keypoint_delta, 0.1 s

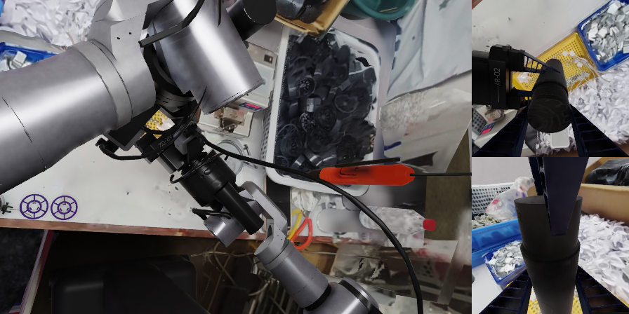R 120 667 148, -67 9 74, 74 0 67, 53. L 122 590 141, 0 100 1, -81 -1 59, 55. Camera 803, 43 90 6, 90 -43 0

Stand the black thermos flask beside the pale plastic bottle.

R500500500531500528469500472 L500503499539500483462499518
